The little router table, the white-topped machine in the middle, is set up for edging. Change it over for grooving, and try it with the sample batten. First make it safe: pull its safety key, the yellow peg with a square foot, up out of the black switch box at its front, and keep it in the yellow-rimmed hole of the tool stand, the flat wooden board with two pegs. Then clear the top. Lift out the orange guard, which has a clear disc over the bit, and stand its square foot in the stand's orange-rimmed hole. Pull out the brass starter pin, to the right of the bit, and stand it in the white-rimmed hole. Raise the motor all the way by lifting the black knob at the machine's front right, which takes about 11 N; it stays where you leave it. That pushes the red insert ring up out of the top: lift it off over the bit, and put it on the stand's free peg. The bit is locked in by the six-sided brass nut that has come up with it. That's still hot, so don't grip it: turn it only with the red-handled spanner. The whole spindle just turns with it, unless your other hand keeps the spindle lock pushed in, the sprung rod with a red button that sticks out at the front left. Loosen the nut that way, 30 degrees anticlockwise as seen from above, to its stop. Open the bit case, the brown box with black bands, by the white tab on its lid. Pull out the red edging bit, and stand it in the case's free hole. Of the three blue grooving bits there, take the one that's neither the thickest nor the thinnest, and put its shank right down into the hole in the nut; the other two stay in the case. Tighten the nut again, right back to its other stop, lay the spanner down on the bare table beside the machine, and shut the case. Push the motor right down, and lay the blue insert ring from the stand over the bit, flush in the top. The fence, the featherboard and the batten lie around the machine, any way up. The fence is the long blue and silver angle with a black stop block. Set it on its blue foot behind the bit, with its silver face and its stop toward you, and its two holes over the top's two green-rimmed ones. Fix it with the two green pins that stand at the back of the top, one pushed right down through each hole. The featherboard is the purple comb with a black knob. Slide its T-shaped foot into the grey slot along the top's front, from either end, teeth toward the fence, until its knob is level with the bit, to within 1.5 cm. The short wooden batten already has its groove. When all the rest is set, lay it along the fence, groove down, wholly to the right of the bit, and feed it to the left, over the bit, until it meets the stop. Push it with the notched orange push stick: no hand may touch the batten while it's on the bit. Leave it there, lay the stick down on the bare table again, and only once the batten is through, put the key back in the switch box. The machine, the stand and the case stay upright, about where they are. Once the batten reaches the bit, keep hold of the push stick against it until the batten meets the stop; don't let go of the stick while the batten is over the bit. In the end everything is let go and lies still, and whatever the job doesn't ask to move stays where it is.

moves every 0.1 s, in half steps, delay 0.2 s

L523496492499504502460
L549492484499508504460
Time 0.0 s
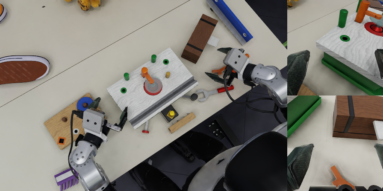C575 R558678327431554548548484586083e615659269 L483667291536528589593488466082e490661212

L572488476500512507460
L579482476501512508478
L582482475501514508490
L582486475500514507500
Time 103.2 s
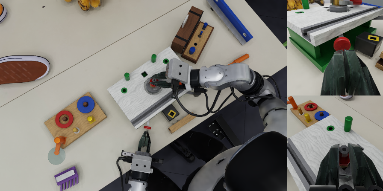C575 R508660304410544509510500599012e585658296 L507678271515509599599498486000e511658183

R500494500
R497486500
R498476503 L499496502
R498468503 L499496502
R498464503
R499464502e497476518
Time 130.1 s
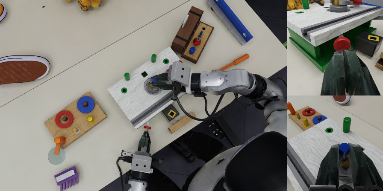C575 R508661304408537514515500599012e590659294 L507678271515509599599498486000e511658183

R502504501
hold
R502504501501500498514
R502504501501500498511
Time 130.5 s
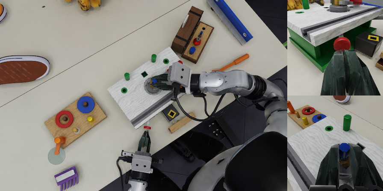C575 R508662304408537514515500599012e590659294 L507678271515509599599498486000e511658183

R500502500501500498508
hold
hold
hold
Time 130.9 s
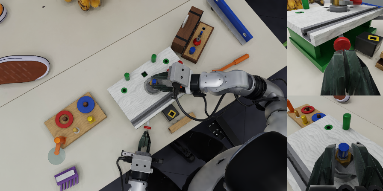C575 R509663304408538514515500599022e591659294 L507678271515509599599498486000e511658183

hold
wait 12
R520486500498496499500
R540470499498494499500
R546472508501480496514
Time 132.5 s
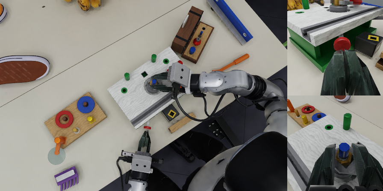C575 R509663304408538514514499599022e591658294 L507678271515509599599498486000e511658183

R541482512500468493514
R530494524501462491508
R525498533503462492500
R521502532501460491500
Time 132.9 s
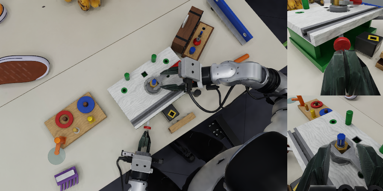C575 R516659305409542500500499600035e597652296 L507678271515509599599498486000e511658183

R525508533503460490500
R525510533504460488500
R527514534504460488500
R529514536504462488500
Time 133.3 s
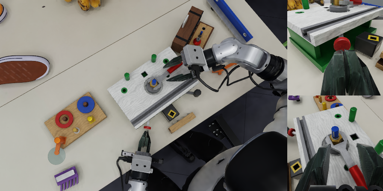C575 R519659310415546475471499596035e597645300 L507678271515509599599498486000e511658183

R530514537502462487500
R524524528504464488500
R518530520504470491500
R514530515502478494500
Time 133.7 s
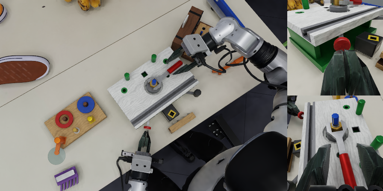C575 R522660314425551458451500587035e592642303 L507678271515509599599498486000e511658183

R507522510502486497500
R503516507501492498500
R502514504e495490504
R499512504502496501500e495488504
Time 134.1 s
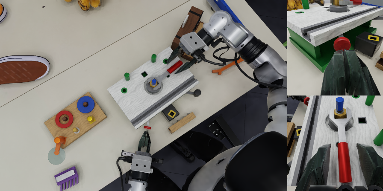C575 R524665315433554448439501579035e586642305 L507678271515509599599498486000e511658183

R499510502500496503500
R496508502
R498502503
R499496504
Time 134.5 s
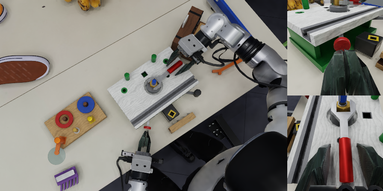C575 R524668314436555446436501577035e585641305 L507678271515509599599498486000e511658183

R499494504
R499494504
R499494504
R499494504
R499494502
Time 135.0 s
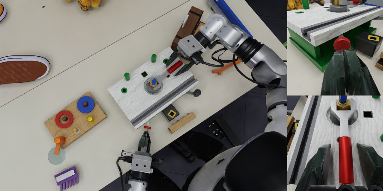C575 R524669315436555446436501577035e584641305 L507678271515509599599498486000e511658183

R499496502
hold
hold
hold
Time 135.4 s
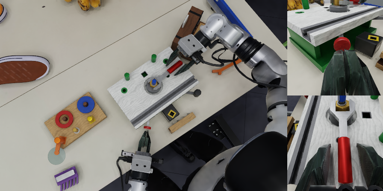C575 R523669315435554446436501577035e584641305 L507678271515509599599498486000e511658183

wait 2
R500500500500498500465
R500500500500498500465
R500500500500500500479
R500502500500500500485
R500502500500500500485
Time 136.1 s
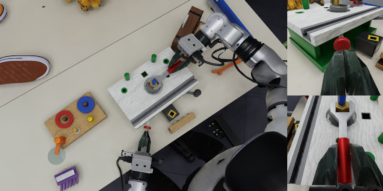C575 R523668315436554446436501577016e584641305 L507678271515509599599498486000e511658183

R502502501498500499485
hold
hold
hold
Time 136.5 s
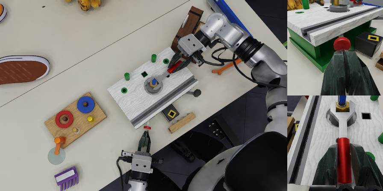C575 R523668315436554446436501577016e584641305 L507678271515509599599498486000e511658183

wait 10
R500498500505502496490
R501494498507502493490
R500492497510502493490
R500490497510500493490
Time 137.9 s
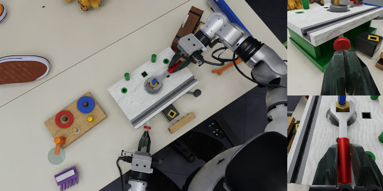C575 R524668315436555446436501577016e584641305 L507678271515509599599498486000e511658183

R500490497510500493490
R501488498510502490490
R505490494506512495490e527474500
R508492489504522498490e545476496
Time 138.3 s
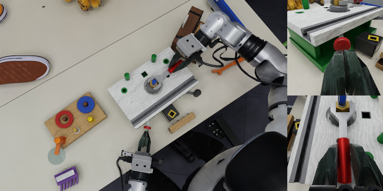C575 R524667315439561450437500578016e586638305 L507678271515509599599498486000e511658183

R507494483499528502490
R502496480499530502490
R502492477498528503490
R504492481500530503490
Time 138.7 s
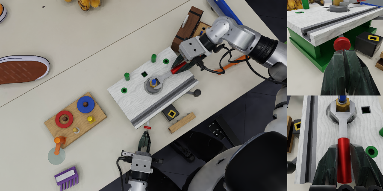C575 R526667313435565460448500585016e593635304 L507678271515509599599498486000e511658183

R504492478499530504490
R502492480500530503490
R501492481500530503490
R501492478500528503490
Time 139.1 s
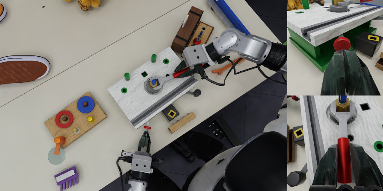C575 R527667310429565473464500593016e600633302 L507678271515509599599498486000e511658183

R500492480499530504490
R499492477499530504490
R498492482500528503490
R497492480500526503490
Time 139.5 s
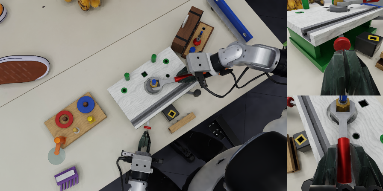C575 R528667307425565486482500598016e604632300 L507678271515509599599498486000e511658183

R497494488500520503490
R497494488499516504490
R495494489499516504490
R495494489499516504490
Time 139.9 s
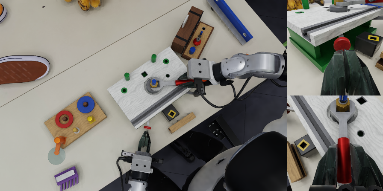C575 R529666304425566498496499600016e606631299 L507678271515509599599498486000e511658183

R495494489500516503490
R496494492499510504490
R496494492
R496494492
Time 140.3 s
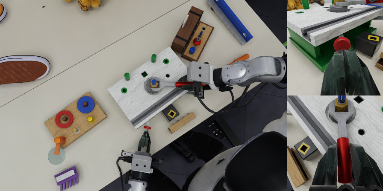C575 R529666303425566506505498600017e606631298 L507678271515509599599498486000e511658183

R496494492
R495494494
R496494495
R496494495
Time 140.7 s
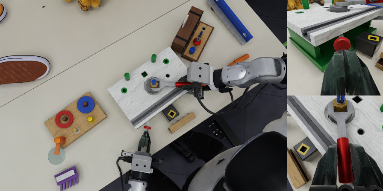C575 R529666303425566507507497600017e606632298 L507678271515509599599498486000e511658183

R496494495
R496494495
R496496495
R496496495
R496496495
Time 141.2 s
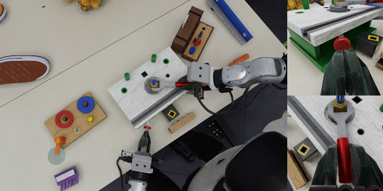C575 R529666303425565507508498600017e606633298 L507678271515509599599498486000e511658183

R496496495
R496496495
R498496496
R496496495
R496496495
R496496495
R496496495e494530501
R498496496e486558499
R500498497e477576498
R498496499e468576497
R498496499e459572495
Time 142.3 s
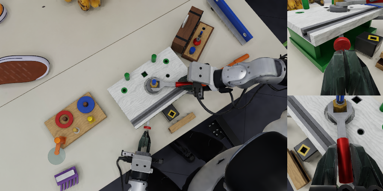C575 R529666303425565507508498600017e605638298 L507678271515509599599498486000e511658183

Re464554496
hold
R496498495
R496498495
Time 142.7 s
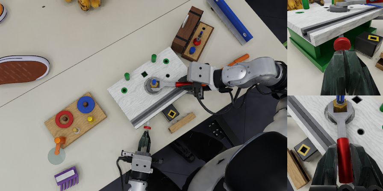C575 R529666303425565507508498600017e600649297 L507678271515509599599498486000e511658183

R496496495
R496498495
R496498495
R496498495
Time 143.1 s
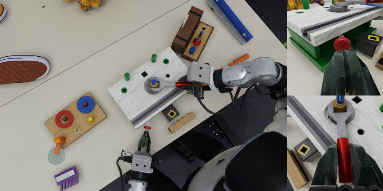C575 R529666303425565507508498600017e599649297 L507678271515509599599498486000e511658183

R496498495
R496498495
R496498495
R496498495
R496498495
R496498495
R494498498500490503490
R492500501499482504490
R493500507499476504490
R492500511499476504490
R496500509498484503490
R510508507500494497490
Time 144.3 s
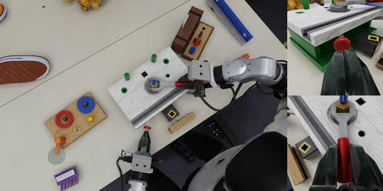C575 R528665304422563497496499600016e601647297 L507678271515509599599498486000e511658183

R515508503
R518508503
R526508504
R534506505
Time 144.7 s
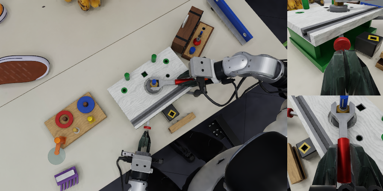C575 R528664305421562495493499600016e603645297 L507678271515509599599498486000e511658183

R539506504
R538502505
R554502514506506502490
R570500529513512509490
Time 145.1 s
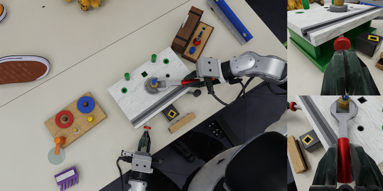C575 R534665304422562492491501600016e609644293 L507678271515509599599498486000e511658183

R573496533519512511490
R570486536522512514490 L499496494
R573488536522512514490 L498494489502498501500
R582494537522514514490 L497492483503496502500
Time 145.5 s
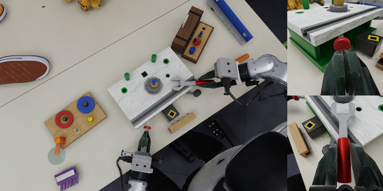C575 R545665305418558496495500600016e619643282 L507677271515509599599498486000e511658183

R560496533518510506490 L497496488
R562506527515510503490 L490494476500496500540
R572512523510508503490 L487492463497496500540
R590520526510512507490 L482490453496494499540
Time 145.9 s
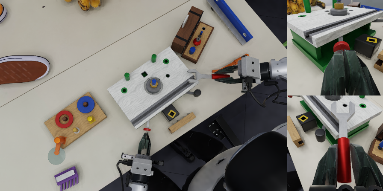C575 R556663309413549506500489599016e623646270 L507676270513507599599499487005e512657181

R564516521506508502490 L483492468497494498540
R546536508500498493490 L470476493495486496529
R536556494493488485490 L456462513491478496514
R536566491490486483490 L451460516486476495500
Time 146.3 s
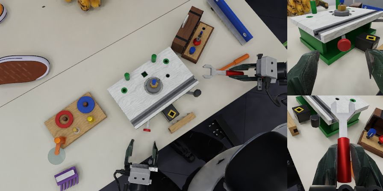C575 R567664311410543510503483598016e624649263 L505673264510508599599500490064e512652178

R519568484485484479490 L442466522485474494500
R501568481483482475490 L436472527483470493500
R495562479483484475490e502482528 L441478524485472494500
R494564478483484475490e501482530 L438490524483472493500
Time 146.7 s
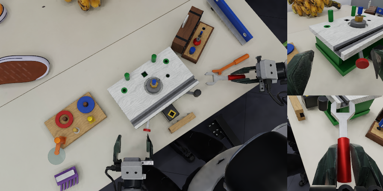C575 R570671310413550499490485598016e623649266 L496665269497512599600499503072e507649178

R492566477482484477490 L430498528483472493500
R491564479482486480490 L433504528483474493500
R501558486487494483490 L428512524482472494500
R508554489491500486490 L421520527480470493500
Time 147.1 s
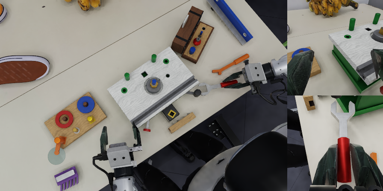C575 R566680307421558483475494597016e622648272 L485660276482519597598497519072e497649185

R512546494493502490490 L427522526480472493500
R511534495494504491490 L426534523479468492500
R510524497496504492490e503490502 L424538524477466494500
R510518497496504492490e506488502 L437536516482472494500
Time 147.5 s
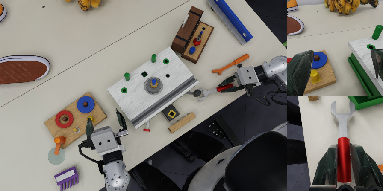C575 R565685305423560479472497596016e621649273 L475660282470525592595496532072e491651194

R508514496495504494490 L450550508482472494500
R507512497495506496490 L459556502485472494500
R508512499495506496490 L465552504485474497500
R507510497495504496490 L468538497487480501500
